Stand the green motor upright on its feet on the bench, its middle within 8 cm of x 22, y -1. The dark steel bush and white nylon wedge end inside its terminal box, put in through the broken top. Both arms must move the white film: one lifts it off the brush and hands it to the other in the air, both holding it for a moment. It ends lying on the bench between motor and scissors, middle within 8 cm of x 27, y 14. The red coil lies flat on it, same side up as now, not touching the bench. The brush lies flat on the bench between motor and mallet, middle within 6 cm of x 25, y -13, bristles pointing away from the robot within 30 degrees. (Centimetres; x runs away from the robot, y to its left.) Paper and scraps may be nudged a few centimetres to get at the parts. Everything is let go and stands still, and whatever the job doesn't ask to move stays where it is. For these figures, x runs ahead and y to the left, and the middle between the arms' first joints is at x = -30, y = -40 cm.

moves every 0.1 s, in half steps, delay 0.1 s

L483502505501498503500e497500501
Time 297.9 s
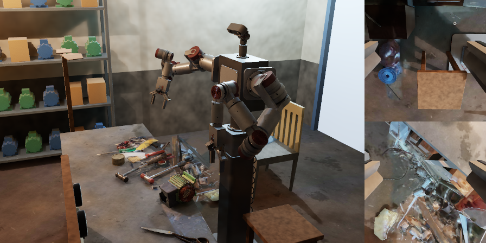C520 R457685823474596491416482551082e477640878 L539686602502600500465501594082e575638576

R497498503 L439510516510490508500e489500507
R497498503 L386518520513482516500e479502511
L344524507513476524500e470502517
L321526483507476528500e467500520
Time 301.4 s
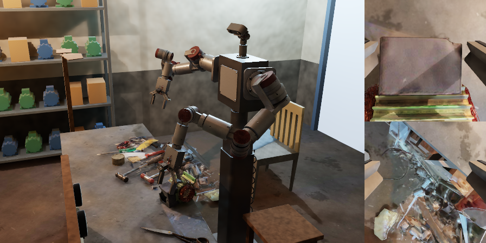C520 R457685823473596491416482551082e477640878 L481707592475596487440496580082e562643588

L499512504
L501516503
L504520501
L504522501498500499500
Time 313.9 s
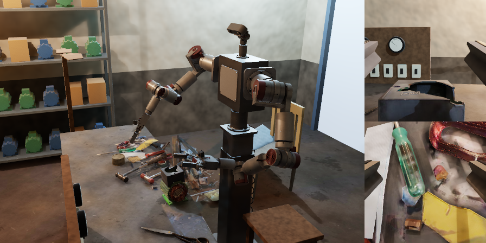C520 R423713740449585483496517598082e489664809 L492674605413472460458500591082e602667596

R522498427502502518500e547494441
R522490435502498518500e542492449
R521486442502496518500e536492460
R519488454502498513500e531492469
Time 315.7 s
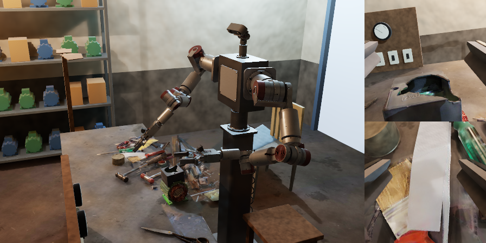C520 R430715717431571486494514599065e505661791 L491673607404496471471513595082e608655582

R506518496500500500492e493498502 L494498504497516467500
R503516499e489498502 L496496505497516467500
R499516502 L495498502497514467500
R497510501 L495496502497514467500
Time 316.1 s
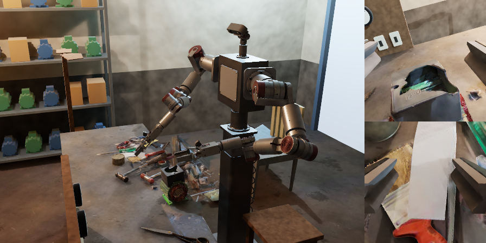C520 R433719716432572485494514599056e505662791 L490674608403517481484521597082e610643573

R500510500 L494494504496514469500
R500506500500500500495 L494494504496514469500
R502500501500500500495 L492496504496514469500
R500500500500500500489 L490490503498514470500
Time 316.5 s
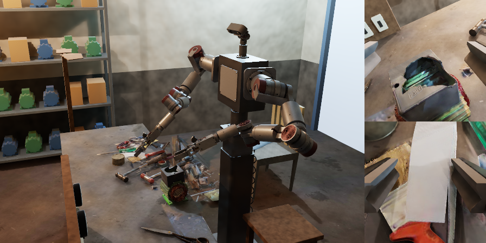C520 R432721716432572485494514599053e505662791 L489674609410544491503527596082e607630567

R500500500500500500489 L492490504498514470500
R500500500500500500489 L498502512504512467500e454514502
R500500500500500500489 L494498515504512467500e430488498
R500500500500500500490 L488484509498514470500
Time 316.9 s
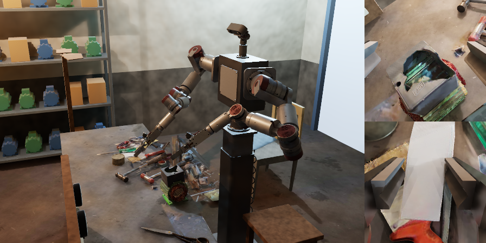C520 R432721716432572485494514599042e505662791 L489675610424565499521527594082e601629566

R500500500500500500491 L486480508498514471500
R500500500500500500495e489496500 L488484510498512470500
R500500500500500500495e489496500 L487482512498514471500
R500494500501500498495 L487482512498514471500
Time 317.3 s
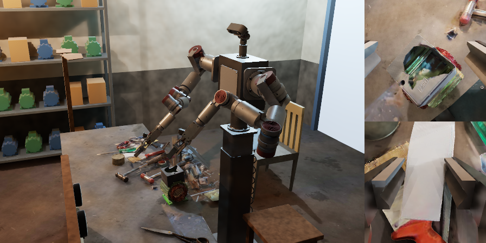C520 R433721716432571485493515599041e505662792 L487674610442581503537523590082e584625568

R502488501501500498505 L488486510498512470500
R502482501 L490486511498514470500
R503480499 L489486513498514471500
R503486499 L492488510498508482500
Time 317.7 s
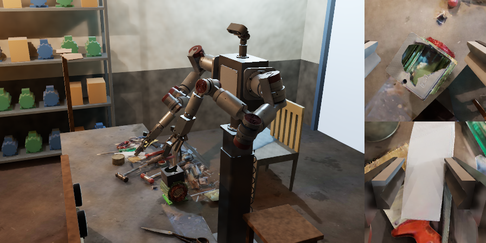C520 R433719716432572486493513599041e504661791 L486673611463593506550514585082e566619574

R503488499 L493490508499508485500
R502486501 L495496507499510480500
R502484501 L495494509499508480500
R501490498 L497494508500506489500
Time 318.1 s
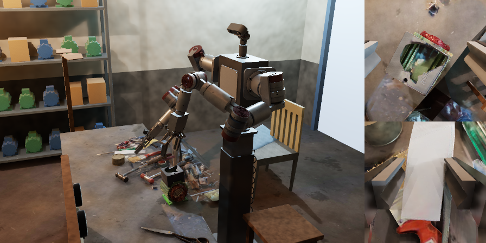C520 R433716716432572486493513599041e503661791 L485672612477597507558508581082e556614580

R501492498 L498494506498504493500
R502490501 L497496503498504489500
R502490501 L496494505500506489500
R503490499 L496494505499504491500
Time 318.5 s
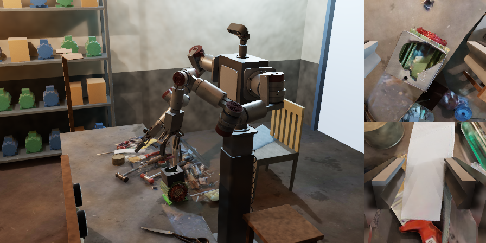C520 R433714716432572486494513599041e503660791 L485671612485599506561504579082e551611585

R503492499 L499496502498502493500
R503486499 L499488504499504496495
R502480501 L499480504499502496495
R503480499 L497480501499500496489
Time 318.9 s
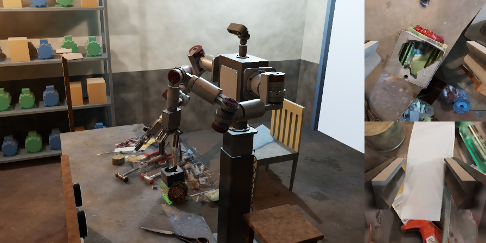C520 R434711716432572486494513599041e503660790 L485669613491599506563501578080e547608589

R503484499 L497482501500502500489
R500492500 L499490502500500500490
L500498500500500500495
hold
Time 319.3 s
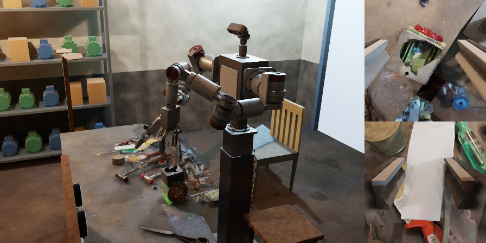C520 R434709716432572486494513599041e502659790 L485667613492600506564500577067e545606590

hold
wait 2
R500494494500496500500e497500503
R500478477500482500500e481498510
R501458458499466502500e463496519
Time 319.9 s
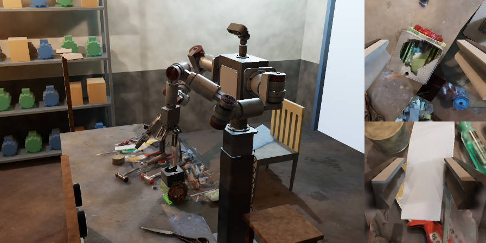C520 R435707715433572483490513599041e501659791 L485667613492600506564500577067e545606590

R502442448501454504500e448490526
R511432447504448508500e442486530
R523426449503444510500e441482532
R530432460502446511500e448484532
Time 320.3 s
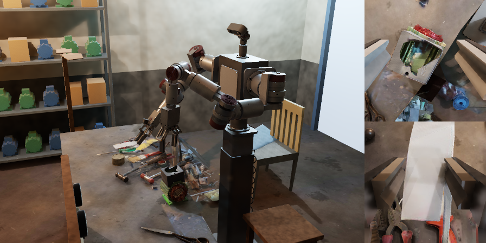C520 R438695703441571461455510588041e492657796 L485667613492600506564500577067e545606590

R526446475504458512500e460486528
R517468487502476507500e475490516
R505488498499492502500e489496507
R497498501
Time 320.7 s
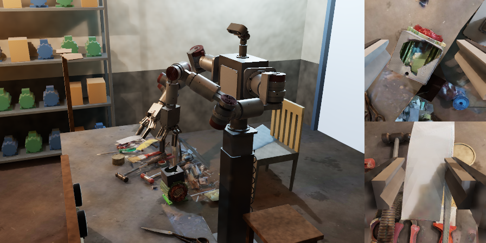C520 R442685698448568448432505574041e484655800 L485667613492600506564500577067e545606590

hold
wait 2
R505498498501494503500e496500505
R522490491504478508500e486498516
R543484486506460513500e476498532
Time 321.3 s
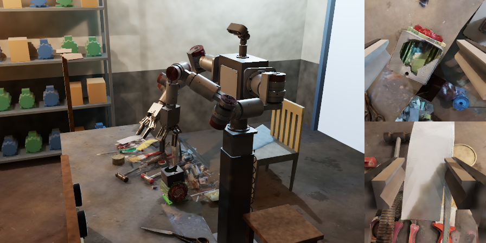C520 R444685697450567446429503570041e483655802 L485667613492600506564500577067e545606590

R562484489506448517500e466496545
R580486497508440520500e463496555
R590492510507438522500e464494557
R587500517506446519500e469494555
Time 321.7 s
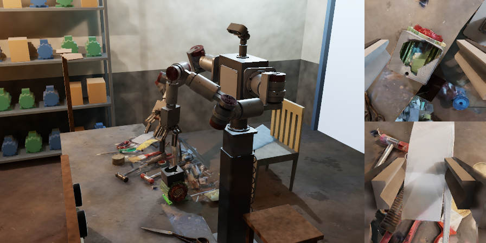C520 R457681695464565433409490540041e477654809 L485667613492600506564500577067e545606590

R573504521505458515500e478494543
R545504517504474508500e486496527
R516502508501490503500e494498511
hold
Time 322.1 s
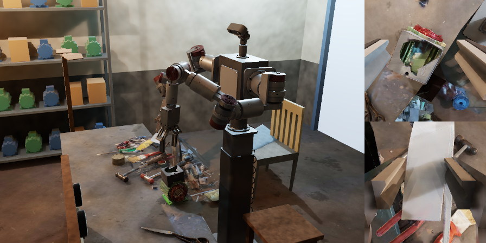C520 R472681698480564426403479508041e472653818 L485667613492600506564500577067e545606590

hold
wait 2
L495502509501504503500e497500503
L481508535502520505500e493504508
L466516570504538512500e487508519
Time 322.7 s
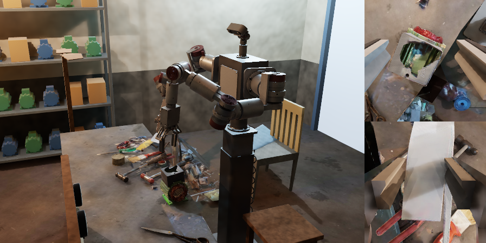C520 R472681698480564426403479508041e472653819 L484667615491599507567501574067e545606591

L455520605506552517500e483516524
L456524631508564520500e480518531
L461524652508570524500e479520533
L469520665511572528500e481524535
